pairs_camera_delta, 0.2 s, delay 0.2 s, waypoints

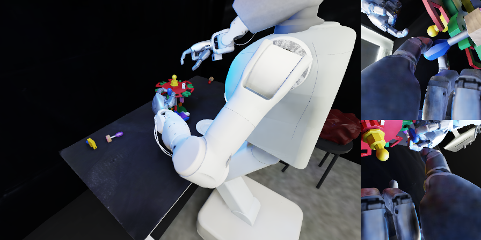R 46 -287 884, -47 86 19, 76 51 -41, 61, tips -54 -59 203, -53 -133 204, -26 -75 100, -5 -78 93, 13 -85 83. L -57 -147 868, 43 -57 71, -91 -26 34, 19, tips -42 81 194, -42 110 195, -25 77 99, -4 79 94, 15 84 84. Camera 622, 0 -79 -62

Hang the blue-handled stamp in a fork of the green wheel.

R: position x=+0 y=+0 z=+0 rotation rx=+0.0 ry=-0.1 rz=+0.0 grip=+2 thumb thumb_x=+0 thumb_y=-1 thumb_z=+0 index index_x=+0 index_y=+1 index_z=+0 middle middle_x=+0 middle_y=+0 middle_z=+0 little little_x=+0 little_y=+0 little_z=+0 | L: position x=+2 y=-4 z=+5 rotation rx=+0.0 ry=+0.0 rz=+0.1 grip=-19 thumb thumb_x=+0 thumb_y=+0 thumb_z=+0 little little_x=+0 little_y=+0 little_z=+0
